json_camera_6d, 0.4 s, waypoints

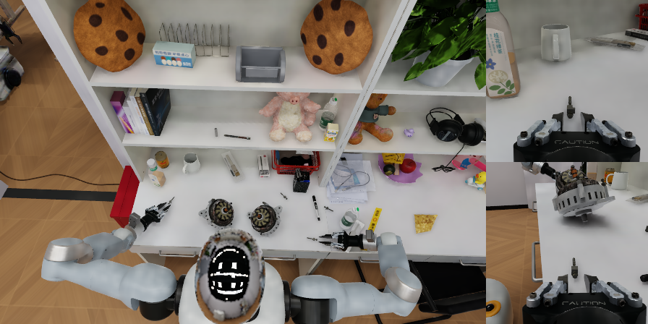R 374 371 1386, -88 7 46, 22 -80 55, 25. L -389 220 1486, 47 -39 79, 85 43 -29, 26. Camera 1368, 1 -57 -82
{"right": {"position": [0.374, 0.371, 1.386], "rotation": [-0.411, -0.591, -0.694, 0.221, -0.803, 0.553], "gripper": 0.025}, "left": {"position": [-0.389, 0.220, 1.486], "rotation": [0.233, -0.812, -0.535, 0.854, 0.434, -0.287], "gripper": 0.026}}

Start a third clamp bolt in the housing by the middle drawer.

{"right": {"position": [0.349, 0.375, 1.399], "rotation": [-0.408, -0.593, -0.694, 0.221, -0.802, 0.556], "gripper": 0.026}, "left": {"position": [-0.379, 0.212, 1.508], "rotation": [0.234, -0.807, -0.542, 0.848, 0.442, -0.292], "gripper": 0.026}}
